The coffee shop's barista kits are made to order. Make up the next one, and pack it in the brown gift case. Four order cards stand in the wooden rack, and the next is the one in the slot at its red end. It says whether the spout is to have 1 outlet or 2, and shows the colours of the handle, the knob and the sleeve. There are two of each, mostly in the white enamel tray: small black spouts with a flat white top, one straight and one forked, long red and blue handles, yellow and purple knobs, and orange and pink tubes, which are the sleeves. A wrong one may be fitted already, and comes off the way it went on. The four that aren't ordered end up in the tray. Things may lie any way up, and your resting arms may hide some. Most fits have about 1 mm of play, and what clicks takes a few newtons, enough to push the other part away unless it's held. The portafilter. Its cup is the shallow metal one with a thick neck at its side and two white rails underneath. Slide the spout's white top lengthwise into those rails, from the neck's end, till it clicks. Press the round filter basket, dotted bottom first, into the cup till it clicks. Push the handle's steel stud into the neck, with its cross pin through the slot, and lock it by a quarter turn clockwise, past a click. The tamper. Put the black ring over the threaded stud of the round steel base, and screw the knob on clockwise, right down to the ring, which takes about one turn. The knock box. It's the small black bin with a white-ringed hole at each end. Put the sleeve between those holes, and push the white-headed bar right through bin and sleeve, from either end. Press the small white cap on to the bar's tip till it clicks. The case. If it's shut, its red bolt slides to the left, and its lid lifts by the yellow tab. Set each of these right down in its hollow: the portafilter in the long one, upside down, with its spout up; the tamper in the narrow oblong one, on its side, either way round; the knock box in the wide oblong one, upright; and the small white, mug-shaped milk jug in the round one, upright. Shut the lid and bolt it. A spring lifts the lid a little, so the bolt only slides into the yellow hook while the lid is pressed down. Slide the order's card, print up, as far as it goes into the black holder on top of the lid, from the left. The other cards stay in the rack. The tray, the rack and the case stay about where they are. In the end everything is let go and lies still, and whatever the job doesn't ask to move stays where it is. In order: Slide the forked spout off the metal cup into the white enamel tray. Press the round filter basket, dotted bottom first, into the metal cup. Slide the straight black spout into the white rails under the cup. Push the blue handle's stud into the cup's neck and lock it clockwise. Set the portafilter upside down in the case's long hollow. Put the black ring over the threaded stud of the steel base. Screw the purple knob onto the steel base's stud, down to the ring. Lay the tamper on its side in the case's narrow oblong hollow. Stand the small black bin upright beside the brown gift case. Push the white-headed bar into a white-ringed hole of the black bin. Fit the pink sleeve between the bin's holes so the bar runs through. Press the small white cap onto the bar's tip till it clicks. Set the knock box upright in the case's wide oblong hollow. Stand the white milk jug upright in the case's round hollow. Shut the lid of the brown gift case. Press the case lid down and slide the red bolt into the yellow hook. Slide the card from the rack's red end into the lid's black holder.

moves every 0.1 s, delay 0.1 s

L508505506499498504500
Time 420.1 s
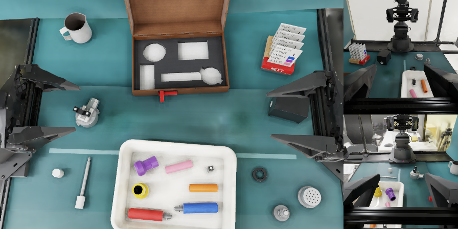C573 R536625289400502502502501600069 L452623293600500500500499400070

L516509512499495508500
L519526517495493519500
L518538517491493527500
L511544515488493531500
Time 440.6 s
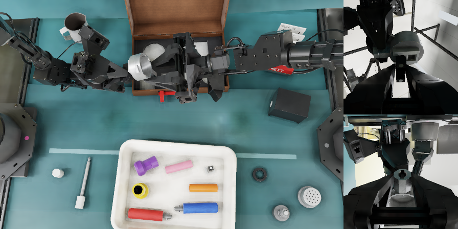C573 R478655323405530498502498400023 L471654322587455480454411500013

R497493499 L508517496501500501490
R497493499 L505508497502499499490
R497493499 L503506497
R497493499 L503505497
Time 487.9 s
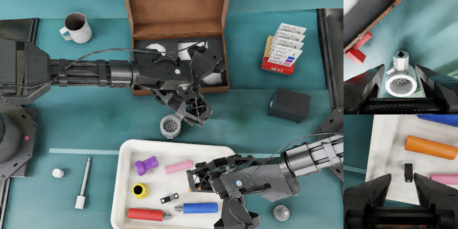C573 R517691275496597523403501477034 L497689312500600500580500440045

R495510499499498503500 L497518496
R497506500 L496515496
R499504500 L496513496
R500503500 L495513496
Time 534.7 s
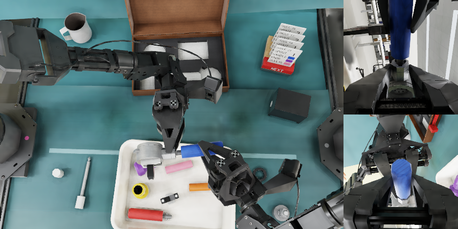C573 R508650281447528580507595471023 L493652277507486401492401513024

R512519491506497495490 L507497504500496499490
R512508495509500499490 L505497504500497499490
R512495499511502503490 L504496504
R509496500508502502490 L503495504
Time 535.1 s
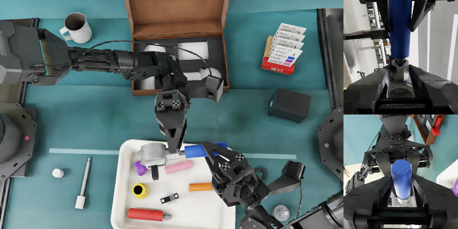C573 R510650281447520583504598479023 L495651277510486402491401513024

R505500500504501501490 L500498502
R501503498
R498504498
R498503497
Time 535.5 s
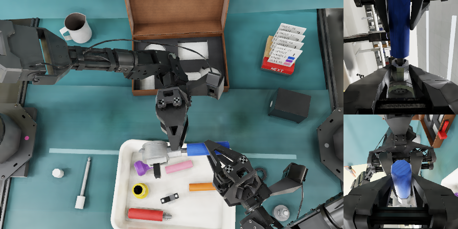C573 R510650281448517584503598482023 L495651278510486402491401514024

R498502496
R498501497
R499502498
R499502498
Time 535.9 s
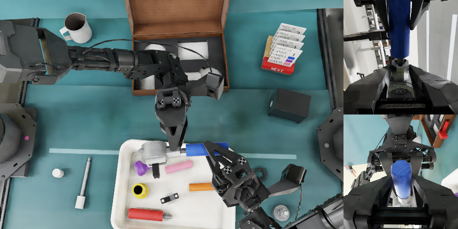C573 R510650281449517584503598482023 L494651278509486401491401513024

R499502498
R499501497
R499502498
R499502498
R500502498
R499502498
R500502498
R500502498
R500502498
R500502498
R500502498
R500502498
R504500503
R508498508500498499490
R504500506500496498490
R500501504500494499490
R496503502500495499490
R492503501500496499490
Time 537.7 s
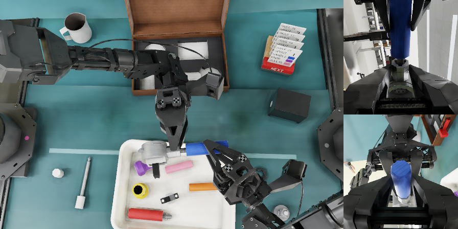C573 R509650282444517581505598483023 L494651278509486401491401513024

R490503501 L501498500
R488503500 L503498500
R489502499 L504497501
R489501499500497499490 L505497501499497499490
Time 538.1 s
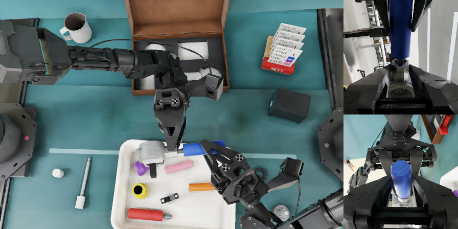C573 R508650282444517581505598483023 L493652278507487401492401513024

R490500499 L506497501499496499490
R491501499 L507497501499496500490
R492500499 L508496501499496500490
R492500499 L508496501499496499490
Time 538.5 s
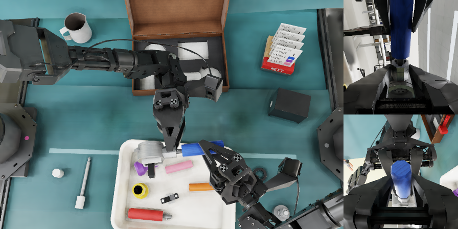C573 R508650282444518581505598482023 L493652278506487401492401513024

R492500499 L508497501499496499490
R492500499 L508497501499496499490
R492500499 L508497501499496499490
R492500499 L508496501499496499490
R492500499 L508497501499496500490
R492500499 L508496501499496499490
R492500499 L508496501499496499490
R492500499 L508497501499496499490
R492500499 L508496501499496499490
R493509498503497498490 L508496501499496499490
R493518497506497495490 L508496501499496499490
R493507498509497499490 L508496501498495499490
R494494499511497502490 L509494501498495499490
R494494498508497502490 L510492502498495498490
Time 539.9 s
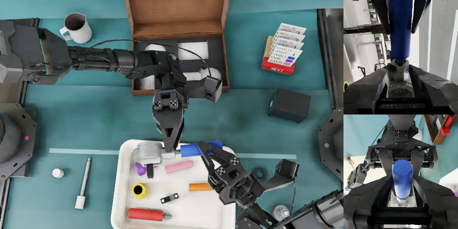C573 R507651282444511582506599490023 L492653277505488401493401512024

R494495499505497501490 L510493502498495498490
R494497498503496501490 L510494501499495499490
R494497498502496501490 L510495501499495499490
R494498498502496501490 L510495501499495499490
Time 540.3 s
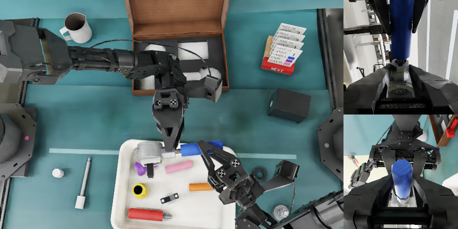C573 R507651282444509582505600493023 L492652277506487401493401513024

R495498498502497500490 L510495501499495499490
R494498498502496500490 L510495501499495499490
R494498498502496501490 L510495501499495499490
R495498498502497501490 L510495501499495499490
R494498498502496501490 L510495501499495499490
R494498498502496500490 L510495501499495499490
R494498498502496500490 L510495501499495499490
R494498498502496501490 L510495501499495499490
R494498498502496501490 L510495501499495499490
R494498498502496500490 L510495501499495499490
R494489500499497503490 L510495501499495499490
R494480502497497505490 L510495501499495499490
R494482502490498505490 L510495501499495499490
R494484503484499504490 L510497501500495499490
R494496501483499500490 L509499501500495500490
R494506498484499498490 L509499501500495500490
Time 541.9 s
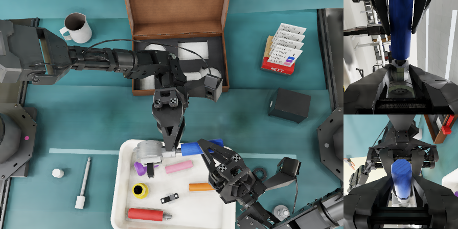C573 R507650282444520580505598480023 L492651278506485401492401514024

R494504497490498499490 L509499501500495500490
R494501499494498499490 L509499501500495500490
R495500499497498500490 L509497501499495499490
R495500499498498500490 L509497501499495499490
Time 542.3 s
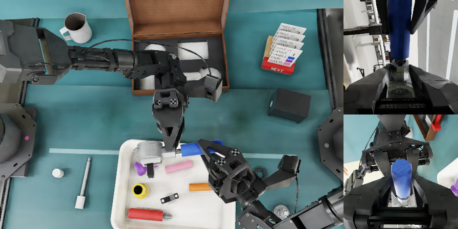C573 R507651282444526579506596473023 L492652277506487401492401513024

R495500499 L509497501499495499490
R495500499 L509497501499495499490
R495500499 L509497501499495499490
R495500499 L509497501499495499490
R495500499 L509497501499495499490
R495500499 L509497501499495499490
R495500499 L509497501499495499490
R495500499 L509497501499495499490
R495500499 L509497501499495499490
R495500499 L509497501499495499490
R495500499 L509497501499495499490
R506496497498496500490 L494498480497499502490
R517492495498494500490 L478499458495502506490
R528489477498490501490 L466495439490502496490
R537490461498489502490 L455494426486503486490
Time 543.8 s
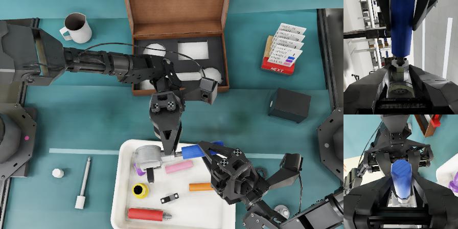C573 R509647277437525573506596472023 L489652272512480403492402519024

R541502485505499497490 L474493421485499476490
R542512518512509492490 L495491425484494470490
R525505535522508493490 L518493432485489472490
R509494530530500495490 L532496436485488478490
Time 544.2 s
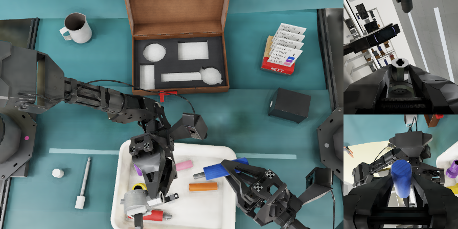C573 R519644273434516573506598484023 L488651250513461409458415531024

R498489520534492497490 L537485461487484483490
R495491513535489497490 L536476485488480487490
R495496505535488496490 L521479496492486492490
R496499500535487496490 L506488493496495495490
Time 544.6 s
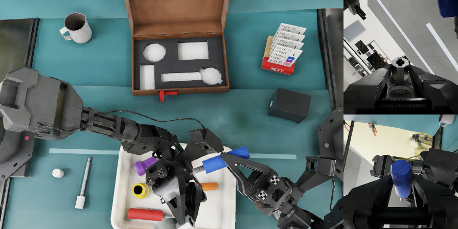C573 R515636273422486561502597524023 L503646245527447420438427528024

R499503494534486496490 L495494487499502497490
R501507491534486497490 L492495484500504498490
R504512485533485497490 L491496484500505498490
R505515482532485497490 L491496484500505498490
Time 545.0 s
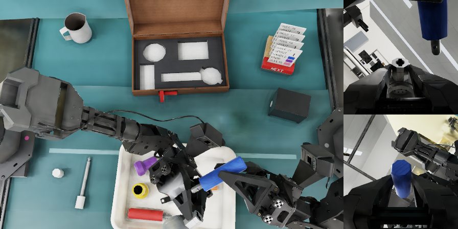C573 R514633264411466530489580559023 L504646246529446421437427527024

R504514474528485499490 L492495486500504498490
R502512470523485501490 L493497488500503498490
R501511484514492500490 L496497493
R500511502507500499490 L498497498
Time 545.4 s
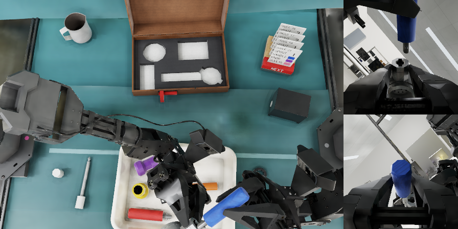C573 R514633249410457497469561573023 L502646242525446420437428529024

R499512515503506497490 L500497501
R499512518502507497490 L500498501
R499511519502507497490 L500498501
R499512519502508496490
